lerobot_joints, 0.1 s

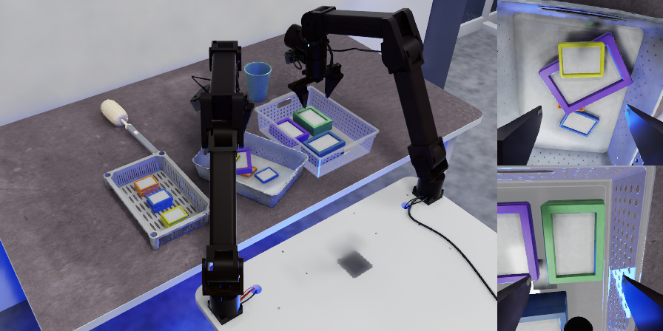R joints 10 116 103 -76 4 12, 385 -253 104, -1 -8 -100, -3 -100 8, 80. L joints -34 141 139 -91 6 -66, 368 30 97, -10 -7 -99, 53 -85 1, 74. Camera -592 658 955, 63 -44 -64, -57 -82 0
{"right_j1.pos": 10.0, "right_j2.pos": 116.4, "right_j3.pos": 102.6, "right_j4.pos": -76.3, "right_j5.pos": 4.5, "right_j6.pos": 11.6, "right_grip.pos": 88, "left_j1.pos": -34.3, "left_j2.pos": 140.8, "left_j3.pos": 139.1, "left_j4.pos": -91.0, "left_j5.pos": 6.4, "left_j6.pos": -65.9, "left_grip.pos": 82}

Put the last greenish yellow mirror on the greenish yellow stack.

{"right_j1.pos": 10.0, "right_j2.pos": 116.4, "right_j3.pos": 102.6, "right_j4.pos": -76.3, "right_j5.pos": 4.5, "right_j6.pos": 11.6, "right_grip.pos": 89, "left_j1.pos": -33.9, "left_j2.pos": 140.9, "left_j3.pos": 137.5, "left_j4.pos": -89.3, "left_j5.pos": 6.3, "left_j6.pos": -65.5, "left_grip.pos": 83}
